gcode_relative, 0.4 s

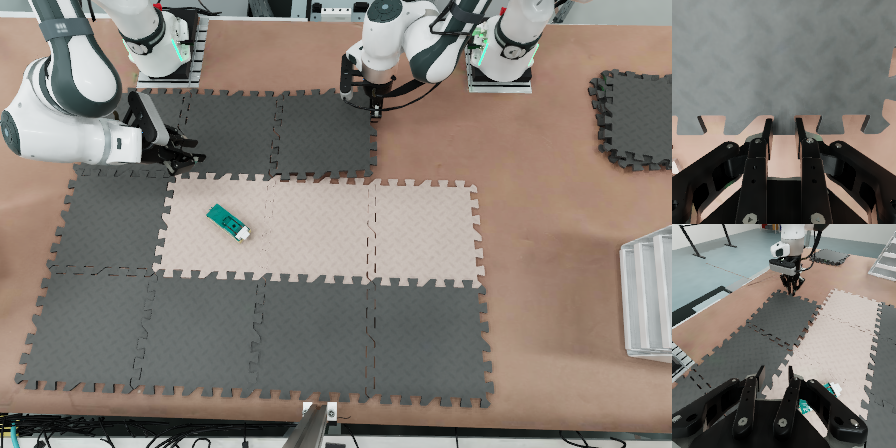R 416 -296 215, -34 55 -76, 86 52 -1, 42. L 211 132 62, 4 2 -100, -100 2 -4, 25. Camera 872 45 1041, -32 -2 -95, -2 100 -1

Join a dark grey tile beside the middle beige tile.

T1 G91 G1 X0.0 Y0.0 Z0.0 A0.0 B0.0 C0.0 S42.2
T2 G91 G1 X0.8 Y1.3 Z-5.8 A0.0 B-0.4 C0.8 S0.2
